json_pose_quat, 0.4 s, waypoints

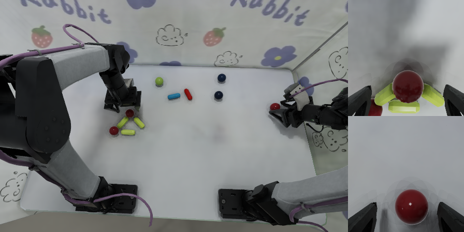R 325 -376 35, 48 41 -77, 65 -76 -1, 60. L 300 200 39, -22 -3 -97, 11 -99 1, 74. Camera 79 3 606, 33 3 -94, 4 -100 -2
{"right": {"position": [0.325, -0.376, 0.035], "rotation": [0.120, -0.885, -0.322, -0.315], "gripper": 0.060}, "left": {"position": [0.300, 0.200, 0.039], "rotation": [0.010, 0.992, 0.055, -0.114], "gripper": 0.074}}

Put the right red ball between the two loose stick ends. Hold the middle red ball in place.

{"right": {"position": [0.328, -0.379, 0.022], "rotation": [0.112, -0.884, -0.324, -0.318]}, "left": {"position": [0.294, 0.199, 0.027], "rotation": [0.010, 0.992, 0.058, -0.112], "gripper": 0.073}}
